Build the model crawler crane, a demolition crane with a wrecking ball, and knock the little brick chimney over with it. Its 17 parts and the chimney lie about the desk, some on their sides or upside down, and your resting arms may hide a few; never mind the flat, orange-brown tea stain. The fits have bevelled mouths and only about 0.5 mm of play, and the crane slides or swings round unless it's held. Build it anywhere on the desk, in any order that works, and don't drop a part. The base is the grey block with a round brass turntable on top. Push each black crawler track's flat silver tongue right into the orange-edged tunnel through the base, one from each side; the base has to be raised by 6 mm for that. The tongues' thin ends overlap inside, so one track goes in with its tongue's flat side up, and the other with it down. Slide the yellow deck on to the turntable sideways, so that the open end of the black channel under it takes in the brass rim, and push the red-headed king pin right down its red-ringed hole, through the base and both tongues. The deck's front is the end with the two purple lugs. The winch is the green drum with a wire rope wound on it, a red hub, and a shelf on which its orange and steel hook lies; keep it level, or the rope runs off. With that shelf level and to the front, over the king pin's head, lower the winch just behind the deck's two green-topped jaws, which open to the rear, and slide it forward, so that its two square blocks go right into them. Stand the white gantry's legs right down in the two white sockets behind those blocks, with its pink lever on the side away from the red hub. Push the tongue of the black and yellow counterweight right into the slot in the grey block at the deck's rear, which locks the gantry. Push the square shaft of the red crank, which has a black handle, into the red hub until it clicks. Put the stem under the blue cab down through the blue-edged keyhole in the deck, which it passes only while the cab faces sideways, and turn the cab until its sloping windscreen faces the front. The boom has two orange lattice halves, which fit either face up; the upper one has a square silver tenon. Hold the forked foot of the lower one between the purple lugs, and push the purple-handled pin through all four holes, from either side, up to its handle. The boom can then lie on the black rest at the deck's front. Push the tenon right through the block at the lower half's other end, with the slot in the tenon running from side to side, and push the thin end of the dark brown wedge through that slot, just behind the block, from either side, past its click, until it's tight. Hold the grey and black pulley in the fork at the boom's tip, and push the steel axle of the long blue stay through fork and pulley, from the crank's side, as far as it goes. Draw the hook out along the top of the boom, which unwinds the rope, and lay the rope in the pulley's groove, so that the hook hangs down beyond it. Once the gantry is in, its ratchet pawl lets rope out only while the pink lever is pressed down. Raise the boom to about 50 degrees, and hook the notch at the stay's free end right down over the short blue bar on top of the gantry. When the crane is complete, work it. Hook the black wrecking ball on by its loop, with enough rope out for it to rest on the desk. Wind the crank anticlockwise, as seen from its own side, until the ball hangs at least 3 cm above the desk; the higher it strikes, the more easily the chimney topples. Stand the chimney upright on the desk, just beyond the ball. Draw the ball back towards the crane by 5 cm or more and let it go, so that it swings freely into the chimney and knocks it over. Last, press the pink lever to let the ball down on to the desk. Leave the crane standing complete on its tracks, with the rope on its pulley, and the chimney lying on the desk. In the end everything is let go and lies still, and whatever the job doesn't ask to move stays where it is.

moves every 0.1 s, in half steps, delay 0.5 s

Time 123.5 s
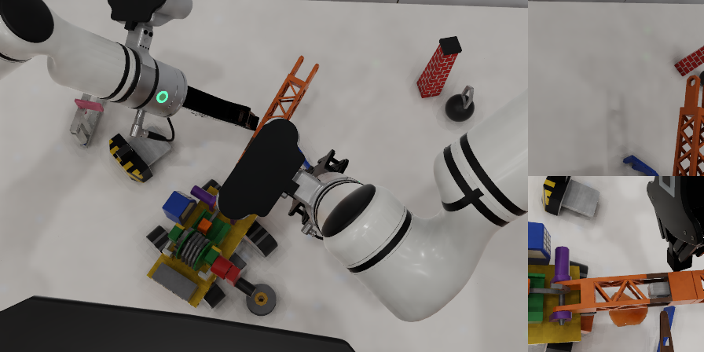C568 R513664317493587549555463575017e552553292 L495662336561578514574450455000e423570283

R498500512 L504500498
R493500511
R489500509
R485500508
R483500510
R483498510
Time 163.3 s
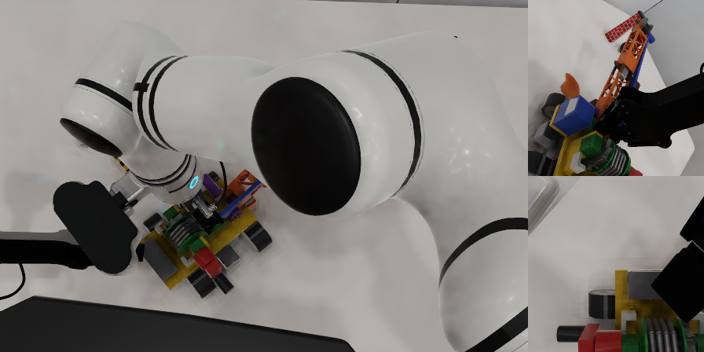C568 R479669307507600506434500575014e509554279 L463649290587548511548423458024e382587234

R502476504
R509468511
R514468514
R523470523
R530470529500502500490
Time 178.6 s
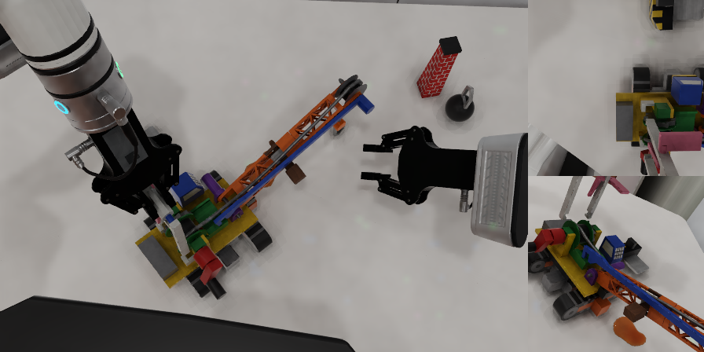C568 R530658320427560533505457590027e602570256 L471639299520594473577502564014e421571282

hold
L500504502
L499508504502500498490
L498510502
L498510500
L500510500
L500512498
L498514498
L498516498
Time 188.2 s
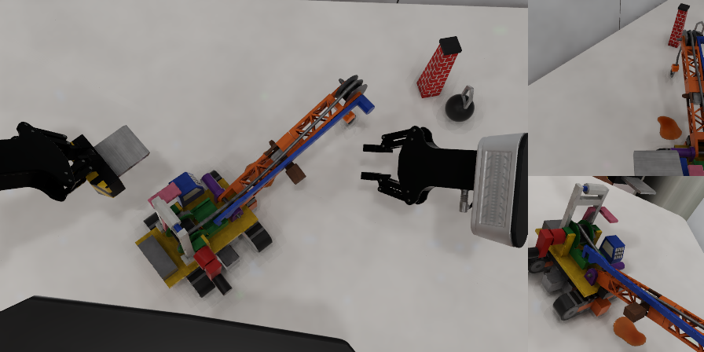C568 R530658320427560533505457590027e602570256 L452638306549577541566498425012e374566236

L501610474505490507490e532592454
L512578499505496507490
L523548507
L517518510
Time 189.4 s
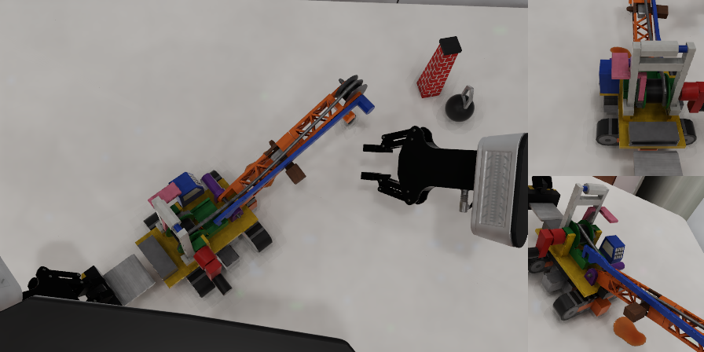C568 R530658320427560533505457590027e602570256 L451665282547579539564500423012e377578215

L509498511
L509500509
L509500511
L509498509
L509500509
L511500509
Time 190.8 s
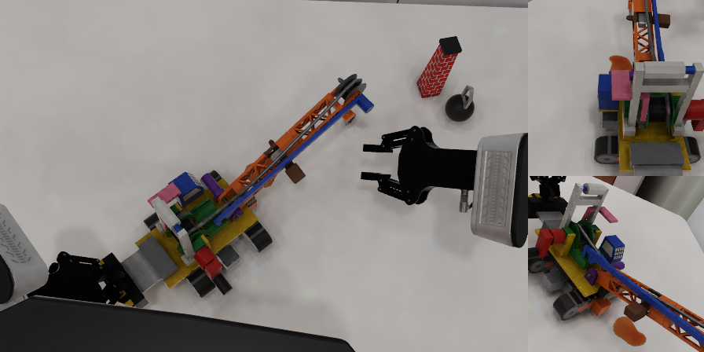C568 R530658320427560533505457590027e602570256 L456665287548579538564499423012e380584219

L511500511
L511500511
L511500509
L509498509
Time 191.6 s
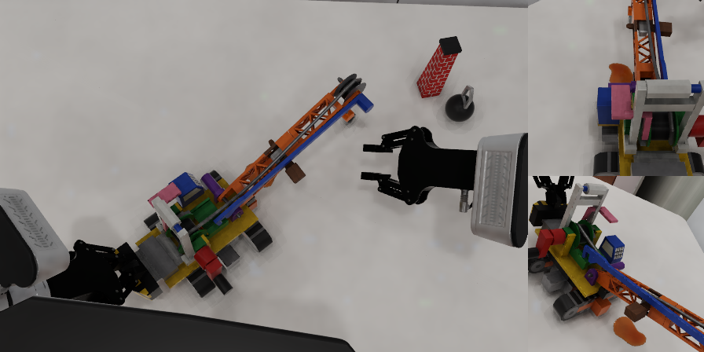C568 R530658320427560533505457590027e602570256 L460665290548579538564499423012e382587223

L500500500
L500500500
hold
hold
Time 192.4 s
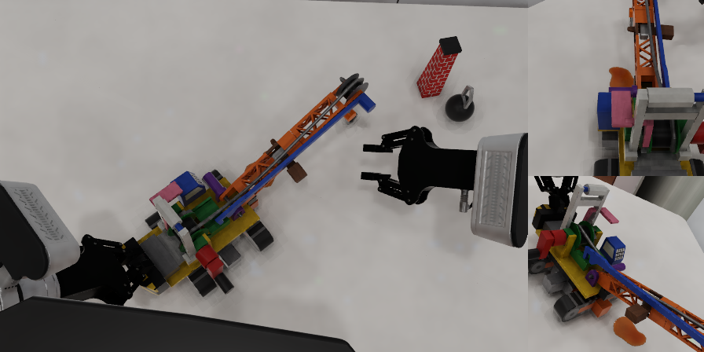C568 R530658320427560533505457590027e602571255 L462665291548579538564499423012e383589224

R512490529454556554500
R512488533455554558500
R512488529455550562500
R512486531456546564500
R510488531456542566500
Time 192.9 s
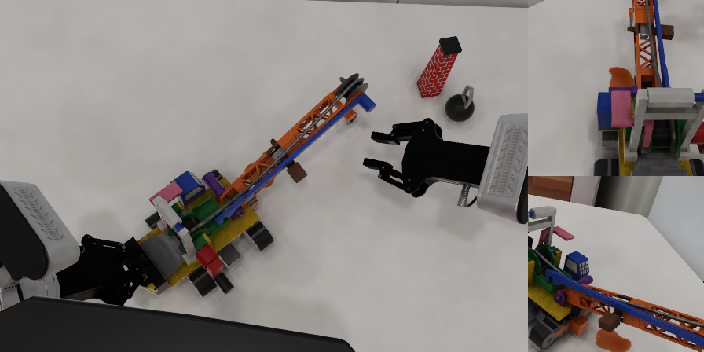C568 R532656324426553541535477591027e602574253 L462665291548579538564499423012e383589224

R502494516475524539500
R494500501495504511500
R496500499
hold
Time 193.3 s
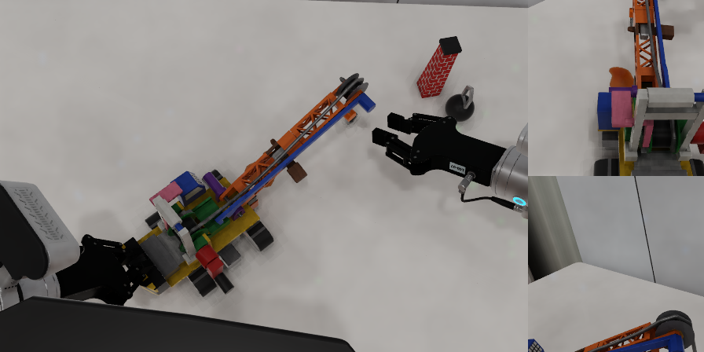C568 R536653332426535557567536565027e599582250 L462665291548579538564499423012e383589224

R496500499
hold
hold
hold
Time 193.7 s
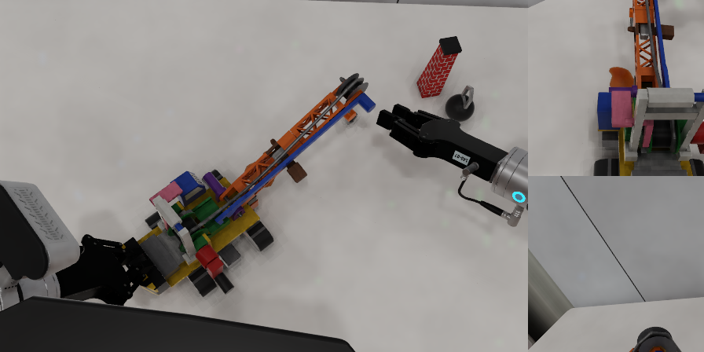C568 R537652334426529561565553554027e596586250 L462665291548579538564499423012e383589224

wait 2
R489504507
R480506515
R478506517498500498500
R484506514
R491502509
R493502509
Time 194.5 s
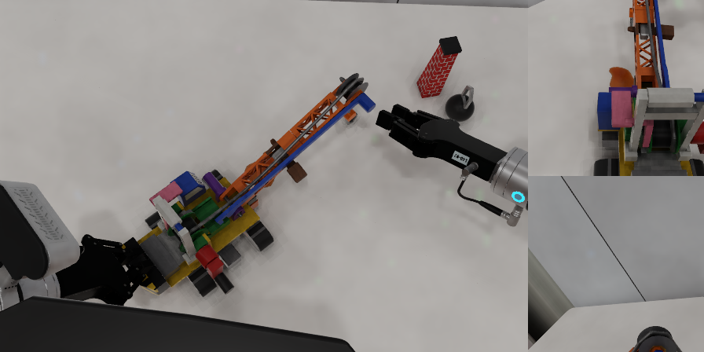C568 R536652335426529561565553554027e596586251 L462665291548579538564499423012e383589224

R493504509
R491504509
R493504507
R493504507
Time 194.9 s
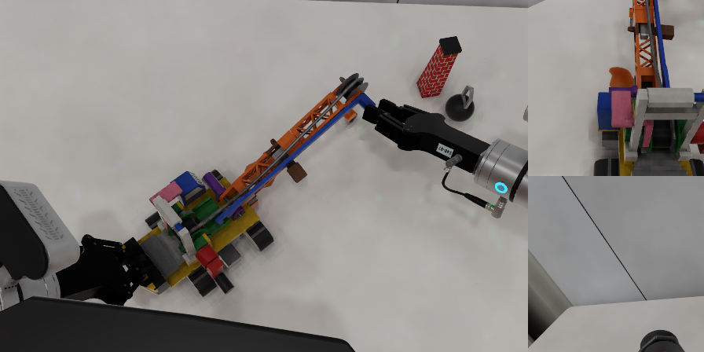C568 R532653337426530560565554554027e594587253 L462665291548579538564499423012e383589224

R493504509
R495502507500502500479
R498500502500502500479
R502500502500500500488
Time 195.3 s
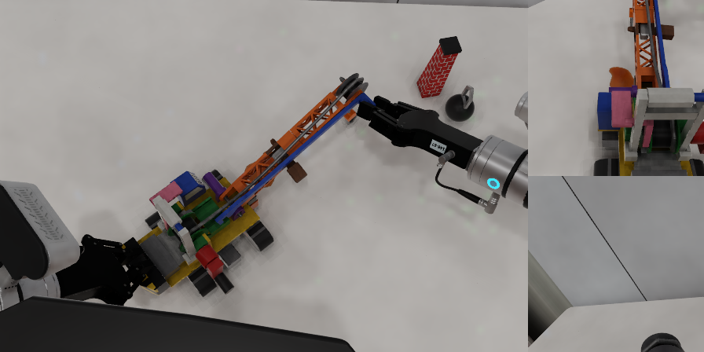C568 R530654338426530560565553554027e593588254 L462665291548579538564499423012e383589224

R502500502502500500494
R500498502502500500494
R500498502500500500494
hold
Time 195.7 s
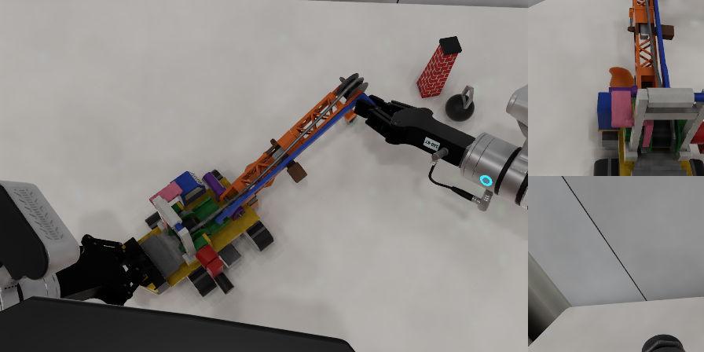C568 R529655339426530561566554553014e592588255 L462665291548579538564499423012e383589224

hold
hold
hold
hold
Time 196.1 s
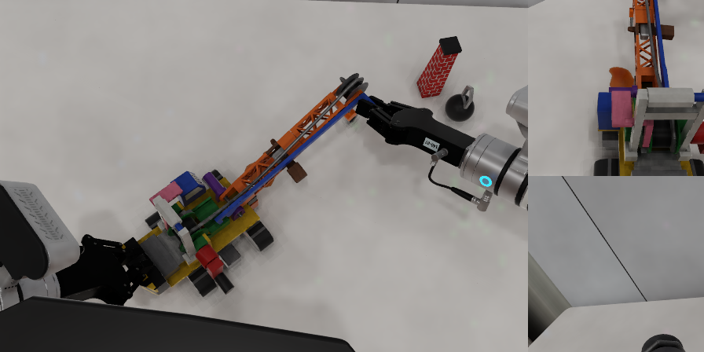C568 R529655339426530561565553554014e592589255 L462665291548579538564499423012e383589224

hold
R502498500495500509490
R500498500488500516490
R496492500486502518490
R492484499486502518490
R489476495490500515490
R487470494493500511490
R487464490
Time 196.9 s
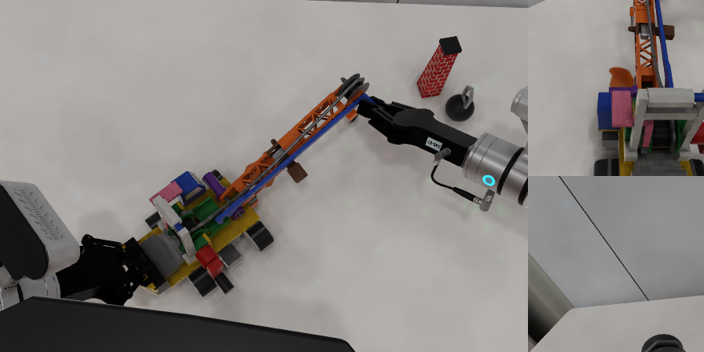C568 R530655339424528559562559551014e591589256 L462665291548579538564499423012e383589224

R490466487500500498490
R488466487503500494490
R488466485505500491490
R488468483507500491490
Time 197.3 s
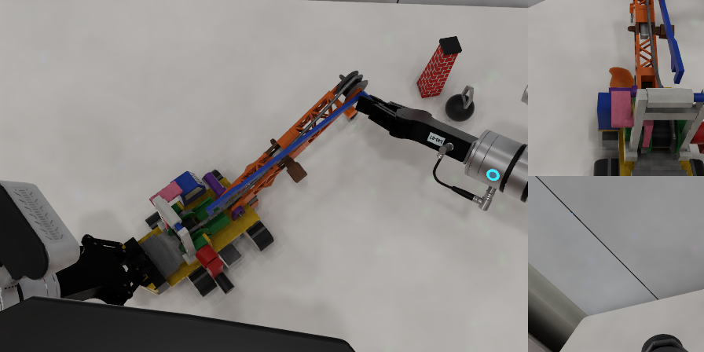C568 R527650338422525557556570545014e592588256 L462665291548579538564498423012e383589224

R488470483509500491490
R486472484509500489490
R484470482509500489490
R484470482511500489490
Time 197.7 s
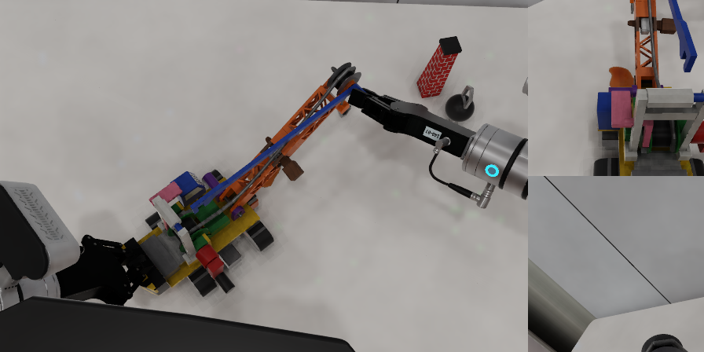C568 R524643336423526558558567547014e598582253 L462665291548579538564498423012e383589224

R484472482510502487490
R491484489505502491490
R500496496
R504502501
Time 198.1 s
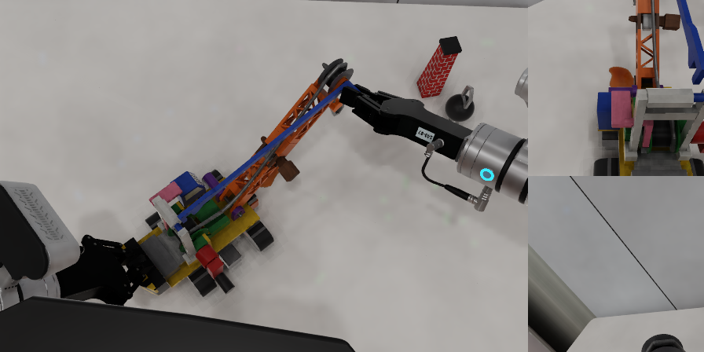C568 R521636333424528559562559552014e602578248 L462665291548579538564498423012e383589224

hold
hold
hold
hold
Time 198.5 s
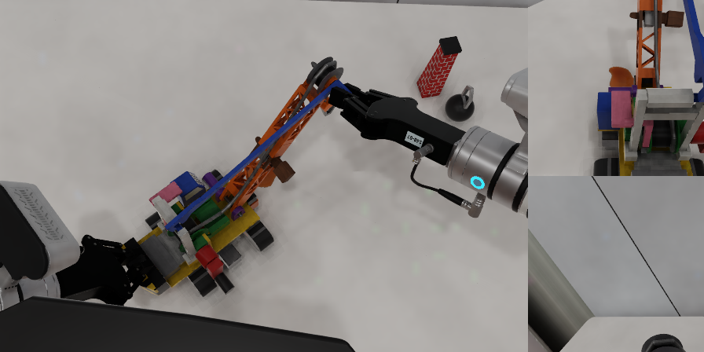C568 R519633330427530561566553554014e604576244 L462665291548579538564498423012e383589224

hold
hold
R496496499
R494494497
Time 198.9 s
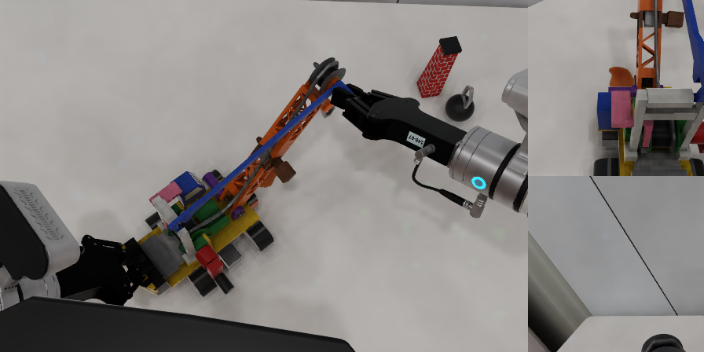C568 R519633330427530561566553553014e604576244 L462665291548579538564498423012e383589224

R493494495502500498490
R495494495
R495494495502500498490
R498496496503500496490
hold
R500498498502500498490
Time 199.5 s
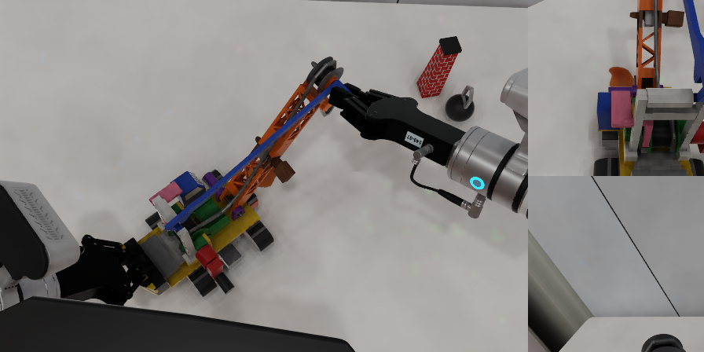C568 R518632330427530561566552554014e604576243 L462665291548579538564498423012e383589224

R500500500503500496490
hold
R500500500503500496490
hold
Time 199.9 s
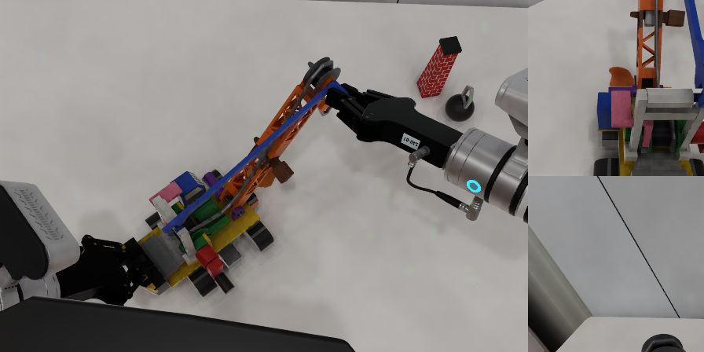C568 R517631329427530562567550555014e605576242 L462665291548579538564498423012e383589224

R498500500503500496490
hold
R498500500503500496490
R500500500503500496490
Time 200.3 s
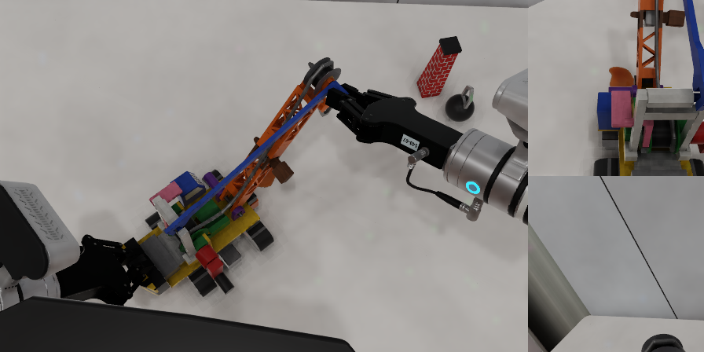C568 R517631329428531562569547556014e605577241 L462665291548579538564498423012e383589224

hold
hold
hold
hold
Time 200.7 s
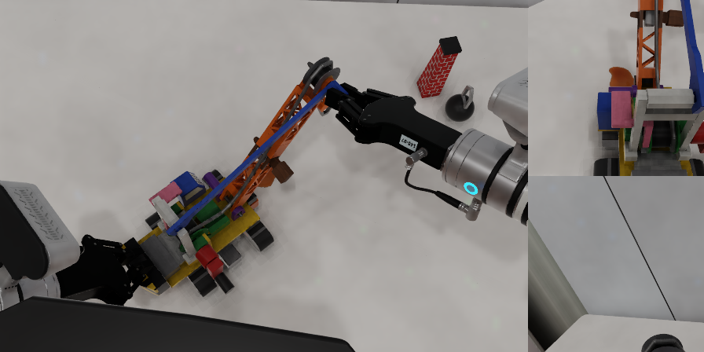C568 R517631329429531563570544557014e605577241 L462665291548579538564498423012e383589224

R500500500500500500514
R500500500500500500512
R511494489500500500509
R522490479
R546502478498502496500
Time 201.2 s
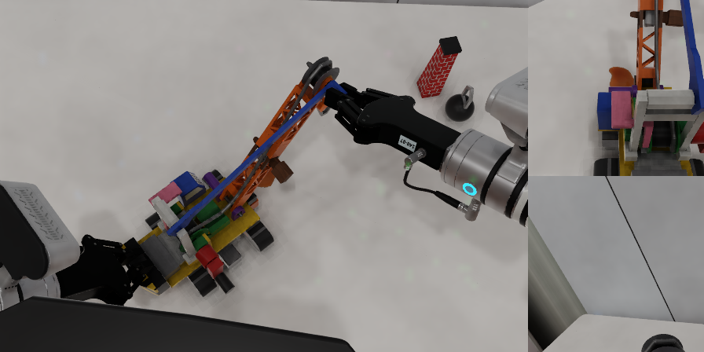C568 R517631329429531563570543557014e605577240 L462665291548579538564498423012e383589224

R564514482497506490500
R582542508498512482528
R588566527497516476528
R593578537495518472518
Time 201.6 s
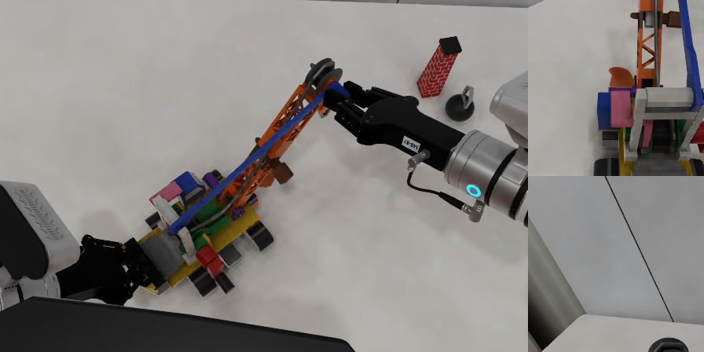C568 R519630328429531563570543557024e606575238 L462665291548579538564498423012e383589224

R587574537495516472500
R585574538495516472500
R585574536495516472500
R583574536493514473500
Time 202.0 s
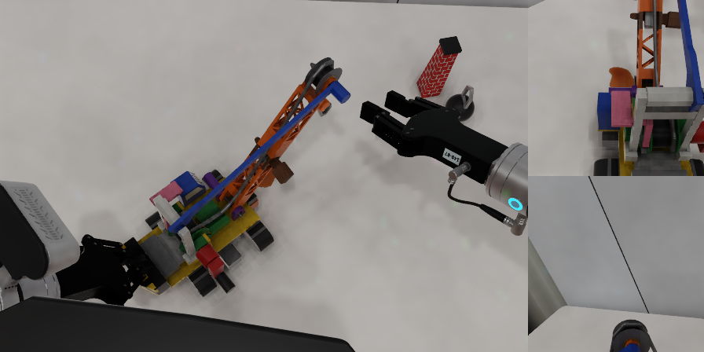C568 R534637329438540568579534551049e608572235 L462665291548579538564498423012e383589224

R583574538493514475500
R584570540495514474500
R581572536493514473500
R543542523496508484500
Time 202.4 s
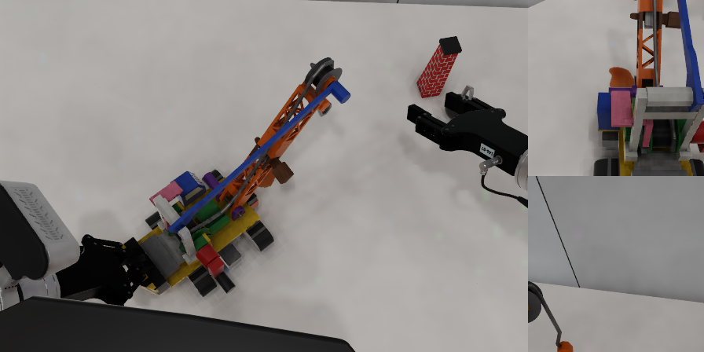C568 R553652337457553573590518540052e606575238 L462665291548579538564498423012e383589224

R505510509
R492502499
hold
hold
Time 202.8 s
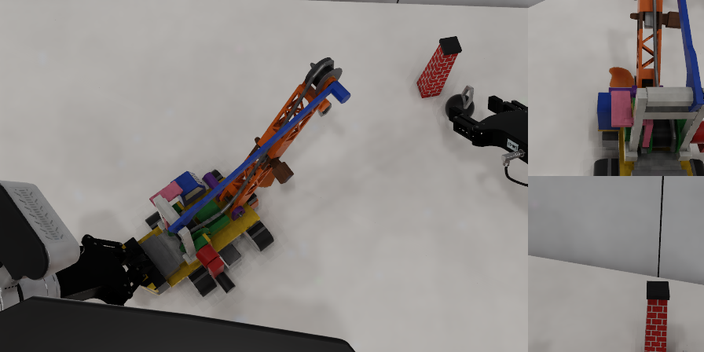C568 R572668344477564573596501529052e604578243 L462665291548579538564498423012e383589224

R495524511
R492542519
R484544520
R481526512
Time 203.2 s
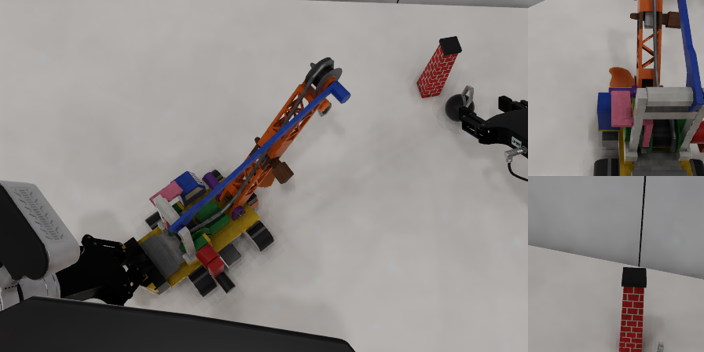C568 R573669346478564574596499529052e602580246 L462665291548579538564498423012e383589224

R487522510
R491522511
R491522511
R489518509
R493514505
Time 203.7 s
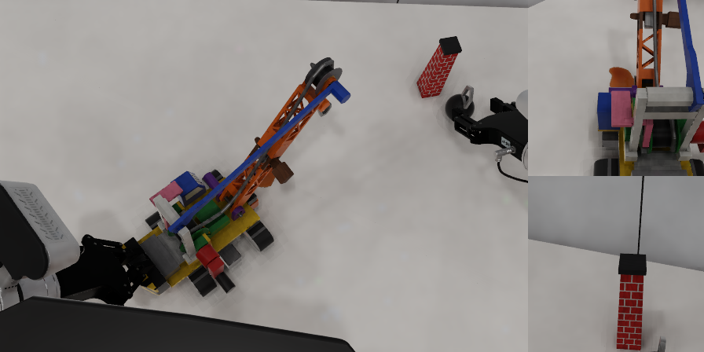C568 R573676349479564574596500528052e597585249 L462665291548579538564498423012e383589224

R492510503
R495510505
R495510505
R495510505
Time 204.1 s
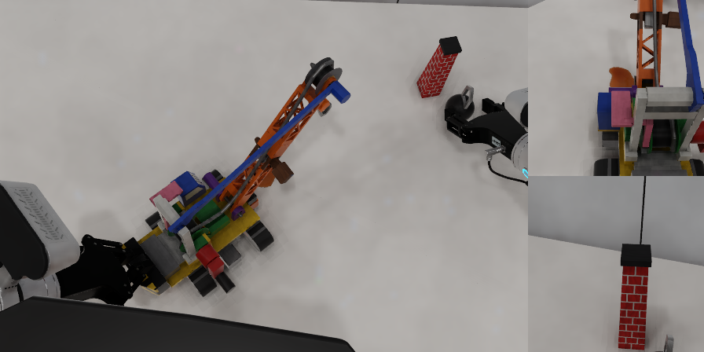C568 R572680351479564574596500528052e594588252 L462665291548579538564499423012e383589224

R495512505
R494508503498498500478
R494502501498498500478
R498496502500500500485
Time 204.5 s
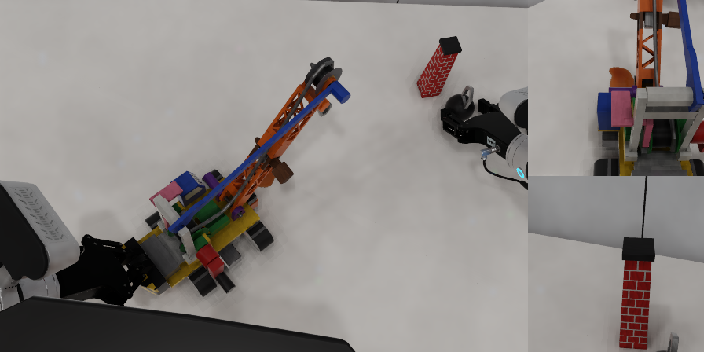C568 R572682352479564574596500528052e592590253 L462665291548579538564499423012e383589224

R502498502500502500489
R502498500500500502489
R502500500500500502489
hold
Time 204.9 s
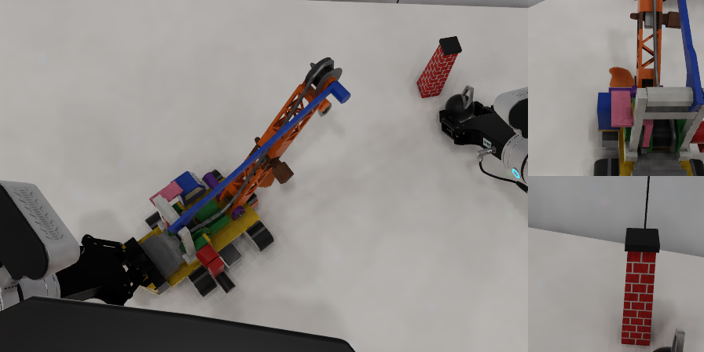C568 R571684353478565573596500529041e590590255 L462665291548579538564499423012e383589224

hold
hold
hold
hold
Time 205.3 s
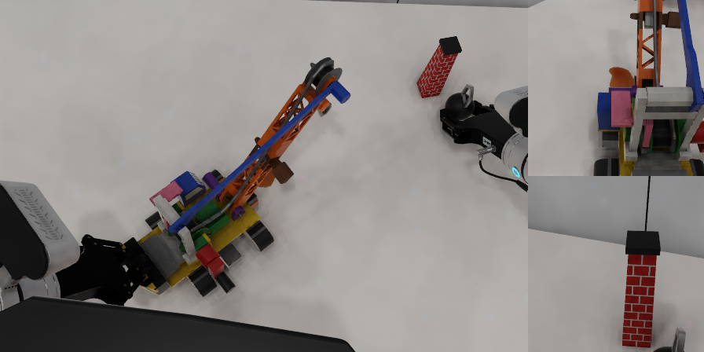C568 R571684353478565573596500529041e591590255 L462665291548579538564499423012e383589224

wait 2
R502474502
R504450501
R532418500501498496490
R558398499499498494490
R559382501499490494490
R545372504501482494490
R492378501501468496490
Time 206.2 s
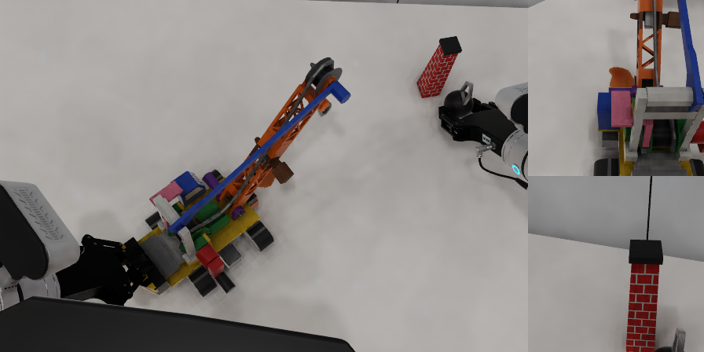C568 R569678353476564573596502530041e594585255 L462665291548579538564499423012e383589224

R451390496500456496490
R408422493502450498490
R389446496504448498490
R379496485502452500490
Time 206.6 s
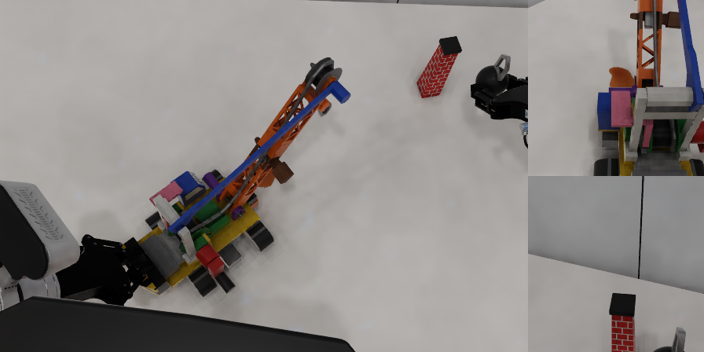C568 R576658352472566570593502536041e603566256 L462665291548579538564499423012e383589224

R378520489504460501490
R385556484500470502490
R393574485500476502490
R408592487500486502490
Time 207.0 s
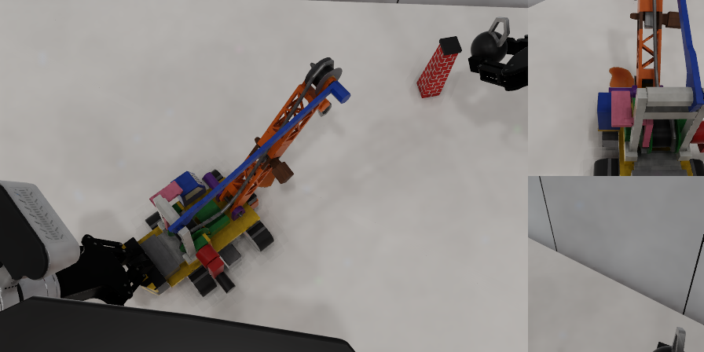C568 R560642349451567557576501565041e602552262 L462665291548579538564499423012e383589224

R412602489500492502490
R434584486
R449562480
R476530489
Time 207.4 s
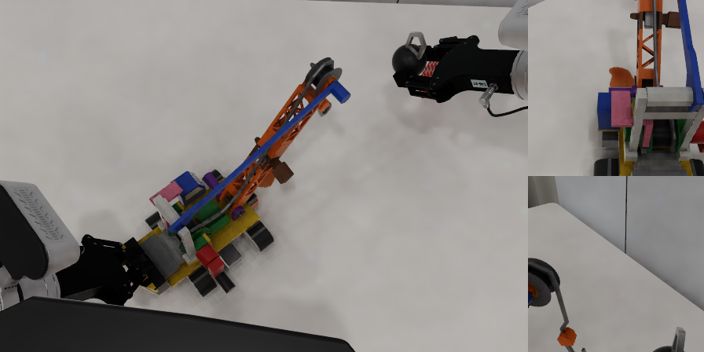C568 R539651348439565546560499580041e595560270 L462665291548579538564499423012e383589224

R495514495
R504504500
hold
hold
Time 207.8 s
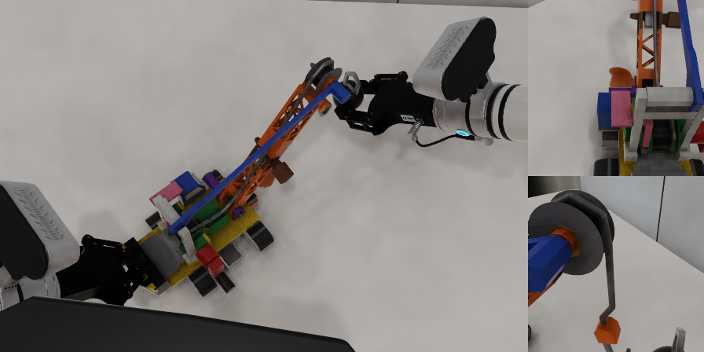C568 R524666345437564544557499582041e588573273 L462665291548579538564499423012e383589224

hold
R495506493500498500490
R490510487
R486510484
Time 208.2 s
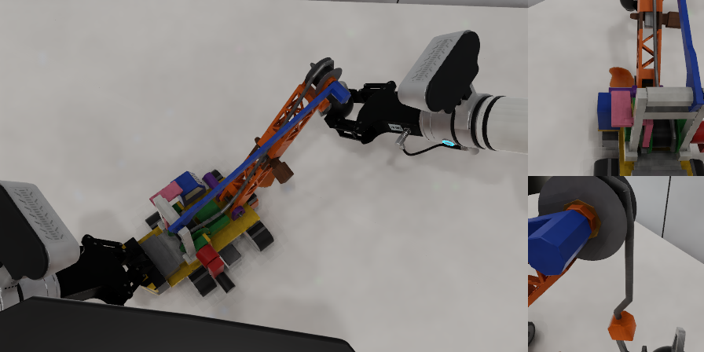C568 R524668345437564543557500582041e587575273 L462665291548579538564499423012e383589224

R486508486
R488508487
R488506487
R488506487
R489504489
R489506489
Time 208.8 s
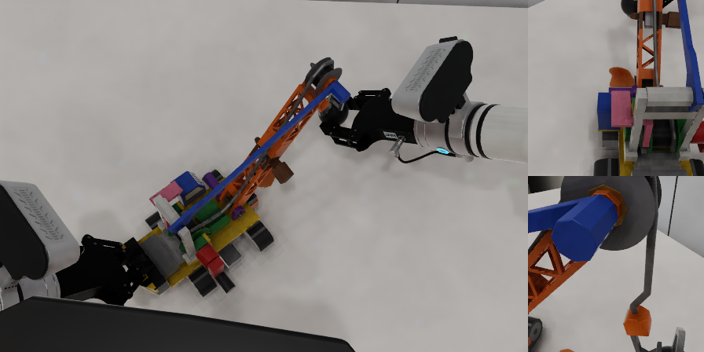C568 R521669342437564543556500583041e587576272 L462665291548579538564498423012e383589224

R486504488
R493510493
R502514500
R504518501
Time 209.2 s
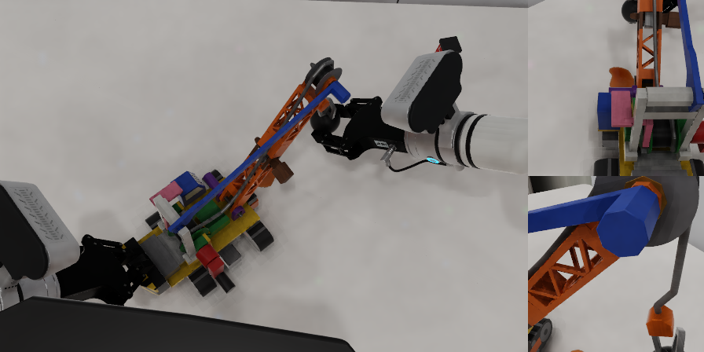C568 R519671340437564543556500583041e587577271 L462665291548579538564498423012e383589224

R500518500
R498520496
R495520495
R495522495
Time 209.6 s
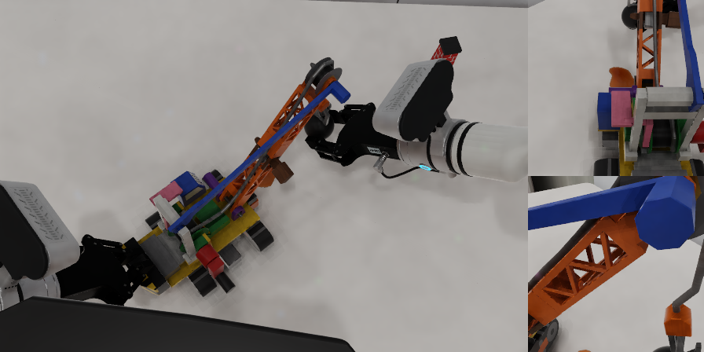C568 R518672339437565543556500583041e587579270 L462665291548579538564498423012e383589224

R495524495
R496514497
R495512495
R498514496
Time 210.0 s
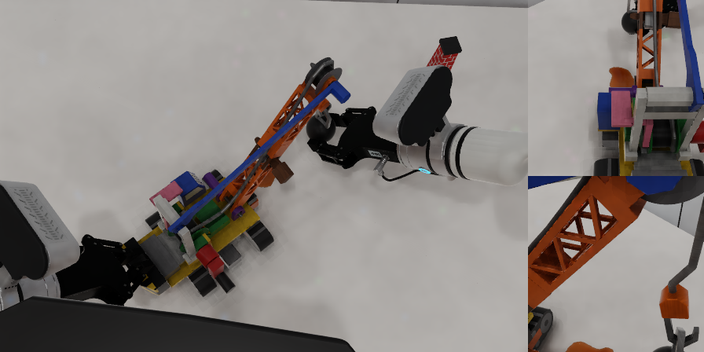C568 R518676339437564543556499583041e585582270 L462665291548579538564498423012e383589224

R498514496
R496508497
R498508496
R498510498
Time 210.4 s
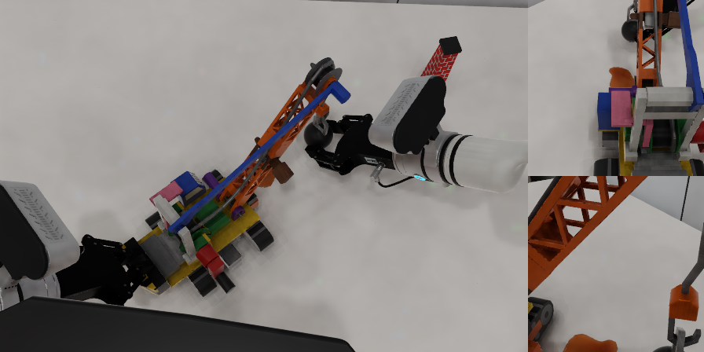C568 R518679339437564543556500583041e583585270 L462665291548579538564499423012e383589224

R500510498
R498508498
R498508498
R498506496
